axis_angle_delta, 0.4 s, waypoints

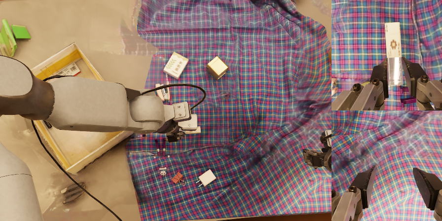R 283 -375 151, 31 3 -95, 8 -100 0, 52. L 358 -23 67, 2 -31 -95, -100 -7 0, 19. Camera 146 28 1238, 23 0 -97, -1 -100 0

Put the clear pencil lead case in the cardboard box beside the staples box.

right position: 0.0 0.0 0.0; rotation: 0.47 -0.13 -0.88 0.1; gripper: 5.2
left position: 1.2 1.9 8.2; rotation: -0.04 0.16 0.99 17.7; gripper: 0.4
